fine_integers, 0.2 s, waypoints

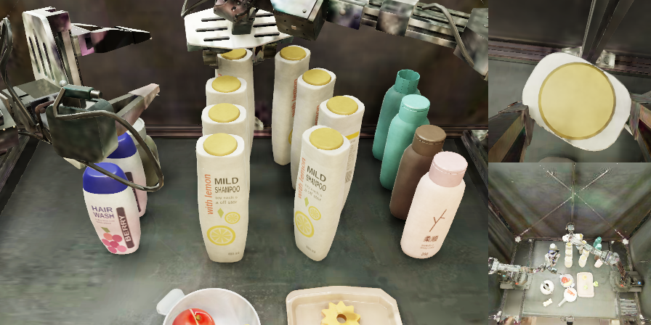R 366 16 204, 60 11 -80, 17 -99 0, 51. L 148 104 321, 68 -73 -11, 19 3 98, 51. Camera -303 -12 577, 75 2 -66, 1 -100 -1
36572,1600,20389,-29130,-2497,-9808,5114,14774,10385,32113,15262,7471,4397,5077

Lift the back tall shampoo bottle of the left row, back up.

36514,1541,20196,-29173,-2376,-9744,5216,17077,8009,32160,15192,7491,4364,5200
